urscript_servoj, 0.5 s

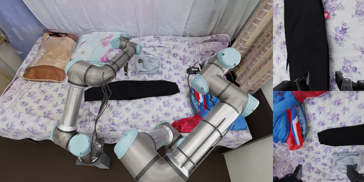R joints 44 -127 110 -94 -69 -42, 373 -357 422, 49 0 -87, 0 100 0, 88. L joints 66 -43 55 -75 -104 66, 633 95 96, -51 -3 -86, 86 5 -51, 56. Camera -190 -33 1071, 55 3 -83, 4 -100 -1
servoj([0.7729, -2.2242, 1.9251, -1.6488, -1.2074, -0.7318]) # right
rq_move(0) # right
servoj([1.1506, -0.7534, 0.9635, -1.3011, -1.8079, 1.1542]) # left
rq_move(92) # left

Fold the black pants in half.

servoj([1.1555, -0.7414, 0.8507, -1.1977, -1.8016, 1.1556]) # left
rq_move(0) # left
